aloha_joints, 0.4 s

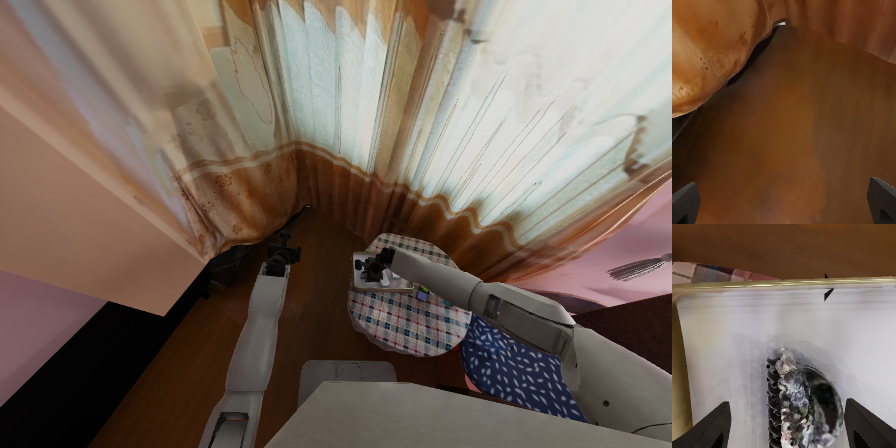R joints -39 -31 79 65 -6 -20 44, 530 -88 57, -1 34 -94, 100 -1 -1, 61. L joints -6 10 -1 -96 -1 41 1, 588 289 218, 76 7 -65, -5 -99 -17, 89. Torso joints -275. Base. Camera 162 60 966, 60 1 -80, 1 -100 0
[-0.107, 0.170, -0.014, -1.681, -0.017, 0.716, 0.020, 0.99, -0.686, -0.535, 1.379, 1.126, -0.097, -0.349, 0.766, 0.68, -0.275, 0.000, 0.000, 0.000]

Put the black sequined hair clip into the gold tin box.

[-0.107, 0.170, -0.014, -1.681, -0.017, 0.716, 0.020, 1.00, -0.736, -0.679, 1.348, 1.355, -0.115, -0.453, 0.833, 0.69, -0.275, 0.000, 0.000, 0.000]
